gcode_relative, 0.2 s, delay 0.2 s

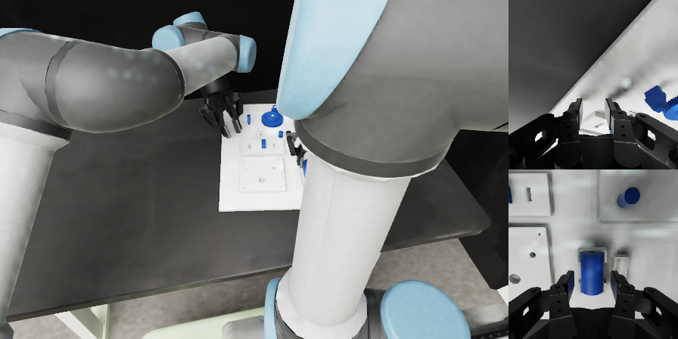R 438 -261 63, 0 0 -100, -19 -98 0, 44. L 627 -98 28, -53 -24 -81, 41 -91 0, 27. Camera -111 2 703, 65 -14 -75, -22 -98 0

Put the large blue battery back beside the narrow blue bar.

T1 G91 G1 X-0.3 Y-0.3 Z0.0 A0.0 B0.0 C0.0 S43.6
T2 G91 G1 X0.0 Y0.0 Z0.0 A0.0 B0.0 C0.0 S27.5
